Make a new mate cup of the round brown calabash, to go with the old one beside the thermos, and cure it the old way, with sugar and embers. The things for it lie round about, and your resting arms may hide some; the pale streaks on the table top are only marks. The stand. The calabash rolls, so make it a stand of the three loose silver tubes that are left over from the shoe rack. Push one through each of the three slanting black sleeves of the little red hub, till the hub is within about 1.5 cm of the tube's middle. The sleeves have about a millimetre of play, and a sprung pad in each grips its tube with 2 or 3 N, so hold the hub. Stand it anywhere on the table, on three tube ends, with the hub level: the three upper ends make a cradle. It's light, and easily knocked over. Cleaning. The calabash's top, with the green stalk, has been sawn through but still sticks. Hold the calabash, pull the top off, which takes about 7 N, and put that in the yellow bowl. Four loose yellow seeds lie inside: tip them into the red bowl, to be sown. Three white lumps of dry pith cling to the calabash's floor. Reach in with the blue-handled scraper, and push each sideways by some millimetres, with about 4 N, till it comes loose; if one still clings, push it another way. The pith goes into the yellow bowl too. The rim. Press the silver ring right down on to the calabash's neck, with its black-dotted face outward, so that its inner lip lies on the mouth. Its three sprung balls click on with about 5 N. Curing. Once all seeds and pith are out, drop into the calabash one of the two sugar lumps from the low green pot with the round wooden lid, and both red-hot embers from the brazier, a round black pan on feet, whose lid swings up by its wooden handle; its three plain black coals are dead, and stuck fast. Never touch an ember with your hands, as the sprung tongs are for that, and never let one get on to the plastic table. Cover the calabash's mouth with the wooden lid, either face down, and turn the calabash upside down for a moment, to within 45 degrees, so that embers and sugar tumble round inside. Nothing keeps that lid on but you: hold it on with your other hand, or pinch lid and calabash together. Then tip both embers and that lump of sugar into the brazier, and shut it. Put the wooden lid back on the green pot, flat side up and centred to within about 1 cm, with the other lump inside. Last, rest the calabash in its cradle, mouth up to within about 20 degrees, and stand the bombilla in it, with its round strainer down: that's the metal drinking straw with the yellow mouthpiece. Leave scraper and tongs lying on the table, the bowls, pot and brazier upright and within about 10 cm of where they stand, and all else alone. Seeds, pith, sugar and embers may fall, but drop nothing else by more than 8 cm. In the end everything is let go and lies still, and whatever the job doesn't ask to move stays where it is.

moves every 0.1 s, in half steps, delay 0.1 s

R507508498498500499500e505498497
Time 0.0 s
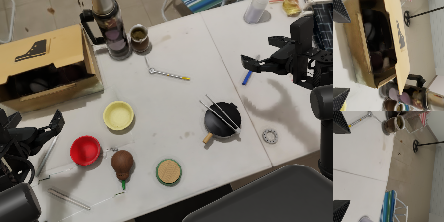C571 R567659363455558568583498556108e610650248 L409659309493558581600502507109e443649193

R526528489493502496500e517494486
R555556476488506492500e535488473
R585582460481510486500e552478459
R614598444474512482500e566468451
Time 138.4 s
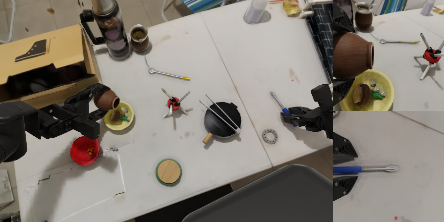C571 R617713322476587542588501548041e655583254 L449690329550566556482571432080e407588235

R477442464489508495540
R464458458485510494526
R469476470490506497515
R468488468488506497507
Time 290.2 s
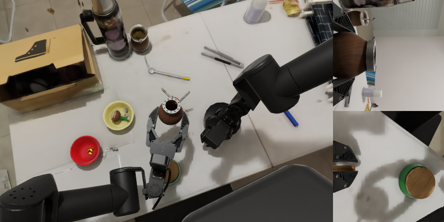C571 R533702291477594474424499565016e602572311 L504671314519500598598500481080e425628234

R499508496
R499504496
R499502496
hold
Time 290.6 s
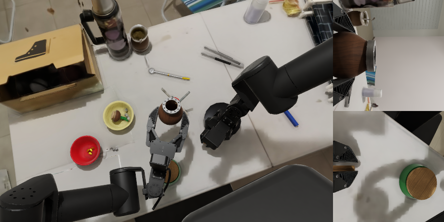C571 R533703291477594474424499565016e601573311 L504671314519500598598500481080e425628234

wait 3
R499500498499498498524
R499500498499498498524
R499500502502500501519
R503500505502502501507
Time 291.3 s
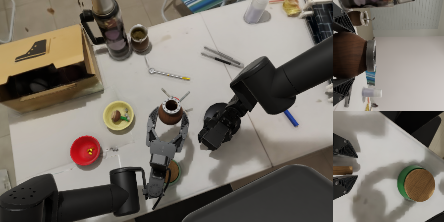C571 R533703290478594473423500564036e600573311 L504671314519500598598500481080e425628234

R503500503
R503502505
R503502505
R505502504
R508474515500502500511
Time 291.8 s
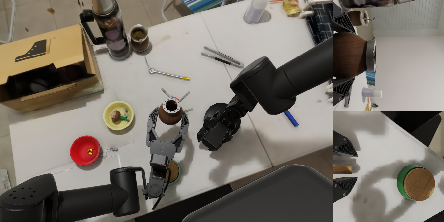C571 R533703290477594474424500565040e601573311 L504671314519500598598500481080e425628234

R511446526499504502511
R508430536501506502508
R507456525
R500458529501508504500
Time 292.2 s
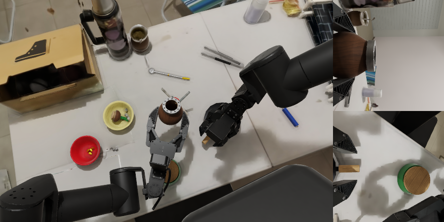C571 R534693294476593474425499566050e608567308 L504671314519500598598500481080e425628234

R500446535498514506500
R497436547500518508500
R497458530503510505500
R497460532501512504500 L507506527
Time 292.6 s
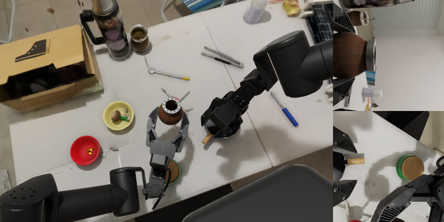C571 R534683300470592475431497573050e615563304 L504671314519500598598500481080e426629235

R493450538498516508500 L512512553
R491440554499520510500 L516510565
R495460538500514506500 L511504541
R492464543502516507500 L510510536
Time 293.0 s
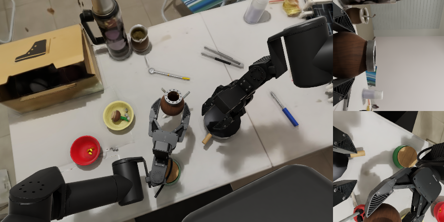C571 R532674306463590476439496579050e620561300 L506673324519500598598500481080e430630238

R489458553499522510500 L512522543
R490460555499520510500 L511520541
R490472562499524512500 L507524527
R486480571496530513500 L507530519
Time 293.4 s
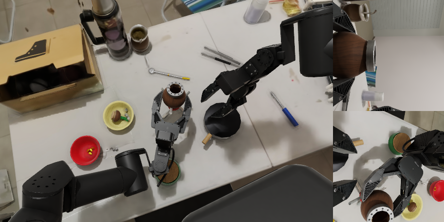C571 R530667315453586480452494588050e624561297 L507677331519500598598500481080e435633240

R493490554497522510500 L505524510
R491496552499522510500 L505518506
R487496565496528513500 L503518505
R494500550497520510500 L503514503
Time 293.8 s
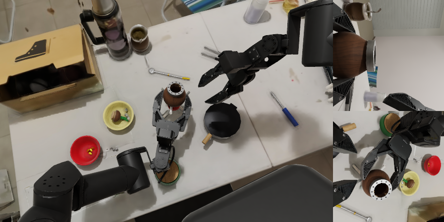C571 R527665325444582486467493594050e626564297 L508681333519500598598500481080e438635241

R493502552497522510500 L502514501
R487500565494530513500 L504514501
R495500553498522508500 L504512501
R494506548498520508500 L504504501
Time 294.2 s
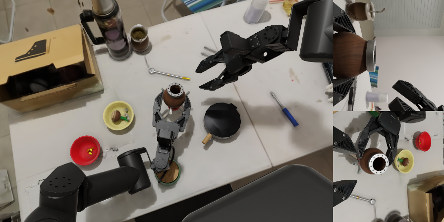C571 R524665337435576495485494599050e625567298 L508685333519500598598500481080e440637240

R488506563496528513500
R497510547498520508500
R498530535498514506500
R492544543497518510500
